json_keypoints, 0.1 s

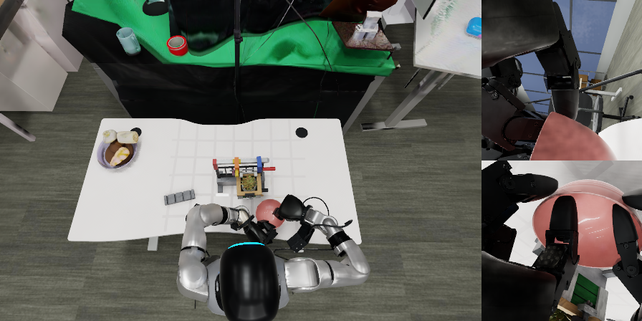R 201 -165 96, 0 2 -100, 42 91 1, 7, tips -8 80 125, 3 97 123, -44 50 62. L 164 -120 93, 30 -86 -41, 91 13 40, 4, tips -13 -83 122, -10 -95 122, -52 -47 58. Camera 1 3 1077, 42 -2 -91, -8 -100 -2
{"right": {"points": [201.6, -167.3, 216.2, 195.4, -177.8, 96.1, 206.8, -152.8, 96.4], "thumb": [-7.5, 79.8, 124.7], "index": [2.6, 96.6, 122.7], "middle": [-43.8, 50.5, 62.1]}, "left": {"points": [128.2, -16.5, 142.7, 175.2, -118.2, 98.1, 153.7, -121.3, 88.6], "thumb": [-13.2, -82.6, 122.2], "index": [-10.5, -95.4, 121.7], "middle": [-51.6, -47.5, 58.4]}}

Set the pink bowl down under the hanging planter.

{"right": {"points": [201.6, -167.4, 216.2, 194.1, -180.8, 96.0, 208.2, -149.9, 96.4], "thumb": [-7.5, 79.9, 124.7]}, "left": {"points": [128.4, -16.7, 142.6, 173.9, -118.6, 97.3, 155.7, -121.1, 89.4], "index": [-10.7, -96.1, 122.0]}}
